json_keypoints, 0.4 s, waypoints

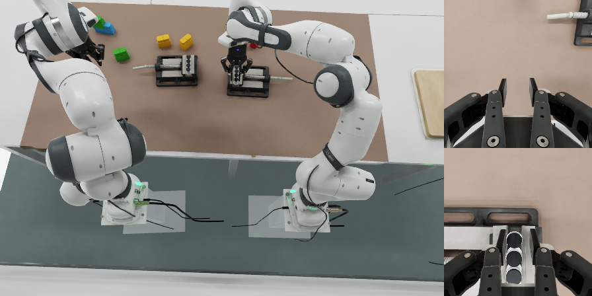R 478 -69 78, -48 1 -88, 1 100 1, 31. L 417 475 244, 0 0 -100, 8 -100 0, 35. Camera -206 -27 1177, 31 0 -95, 4 -100 1
{"right": {"points": [536.4, -70.2, 183.2, 478.3, -94.4, 77.9, 478.6, -43.7, 78.3]}, "left": {"points": [417.2, 475.4, 363.9, 419.3, 448.0, 244.0, 415.0, 502.4, 243.9]}}

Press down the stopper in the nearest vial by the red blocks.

{"right": {"points": [535.9, -72.9, 194.6, 478.0, -97.8, 89.4, 478.5, -47.3, 89.3]}, "left": {"points": [417.3, 475.3, 363.8, 419.4, 448.0, 243.9, 415.1, 502.1, 243.8]}}
